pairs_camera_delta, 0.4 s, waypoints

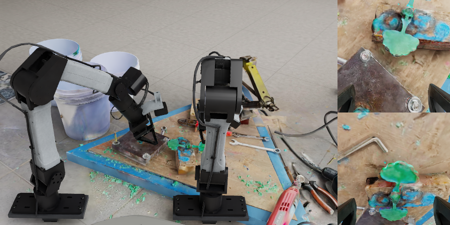R 115 62 1223, -15 80 59, -2 59 -81, 82. L -53 69 1239, 55 65 52, 18 52 -84, 80. Camera 835, 0 -83 -56

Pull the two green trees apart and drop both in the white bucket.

R: position x=-1 y=+11 z=+3 rotation rx=-2.1 ry=+3.7 rz=+4.5 grip=-1 | L: position x=+26 y=-1 z=+2 rotation rx=+1.6 ry=+6.3 rz=+0.8 grip=-1
